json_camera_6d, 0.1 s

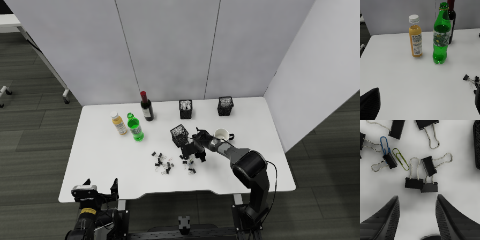R 90 169 1045, -2 42 91, -30 -87 40, 38. L -302 241 766, -3 -51 86, 100 -1 3, 99. Camera 1040, -2 -53 -85
{"right": {"position": [0.090, 0.169, 1.045], "rotation": [-0.953, 0.268, -0.141, -0.302, -0.867, 0.397], "gripper": 0.038}, "left": {"position": [-0.302, 0.241, 0.766], "rotation": [0.003, -0.862, -0.507, 0.999, -0.014, 0.029], "gripper": 0.099}}

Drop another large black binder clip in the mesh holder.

{"right": {"position": [0.090, 0.182, 1.070], "rotation": [-0.955, 0.263, -0.135, -0.295, -0.875, 0.384], "gripper": 0.039}, "left": {"position": [-0.302, 0.241, 0.766], "rotation": [0.003, -0.862, -0.507, 0.999, -0.014, 0.029], "gripper": 0.099}}
